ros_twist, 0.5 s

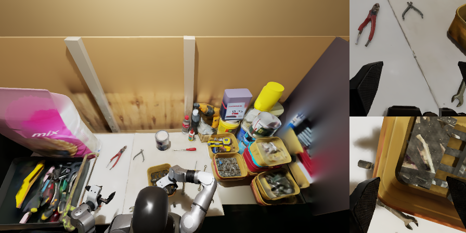R 210 -32 103, -18 24 -95, 84 54 -2, 70. L 160 291 187, 76 -27 -59, -31 -95 4, 82. Camera -50 -61 1051, 66 0 -75, 3 -100 2

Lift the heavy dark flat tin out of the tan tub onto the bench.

right_twist: {linear: {x: 0.020, y: 0.018, z: -0.019}, angular: {x: 0.02, y: 0.06, z: -0.28}}
right_gripper: {position: 0.071}
left_twist: {linear: {x: 0.000, y: 0.000, z: 0.000}, angular: {x: 0.00, y: 0.00, z: 0.00}}
left_gripper: {position: 0.082}
